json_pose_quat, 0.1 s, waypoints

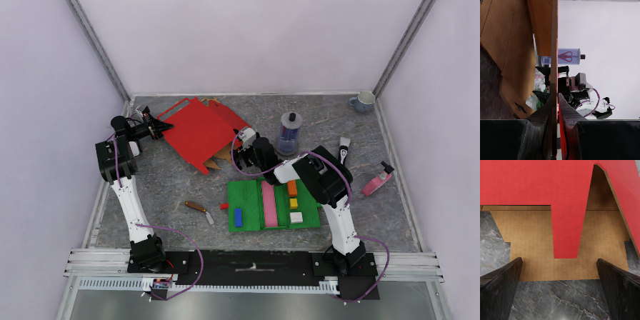R 424 36 21, 69 61 -38, 66 -75 0, 86. L 517 322 78, 47 -88 0, 2 1 100, 2. Camera -153 -5 970, 50 4 -87, 2 -100 -4
{"right": {"position": [0.424, 0.036, 0.021], "rotation": [0.198, -0.777, -0.296, -0.519], "gripper": 0.086}, "left": {"position": [0.517, 0.322, 0.078], "rotation": [0.687, 0.685, 0.179, 0.165], "gripper": 0.002}}

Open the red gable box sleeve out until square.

{"right": {"position": [0.415, 0.029, -0.007], "rotation": [0.186, -0.800, -0.304, -0.483]}, "left": {"position": [0.532, 0.302, 0.098], "rotation": [0.687, 0.684, 0.182, 0.165], "gripper": 0.000}}
